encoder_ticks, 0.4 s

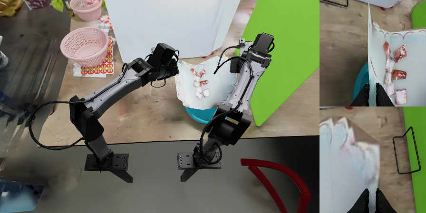R joints -30 89 95 -57 -12 -23, 367 -402 276, 63 -13 -76, -10 -99 9, 8. L joints -47 97 97 -41 -9 -51, 349 -104 282, 62 -45 -64, -7 -85 53, 8. Camera -184 -41 878, 49 0 -87, -1 -100 -1
1702,3062,3127,1399,1910,1792,8,1517,3150,3157,1587,1949,1469,8

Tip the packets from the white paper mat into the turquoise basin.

1621,2975,2940,1692,1755,1818,0,1460,3152,3042,1901,1827,1573,0
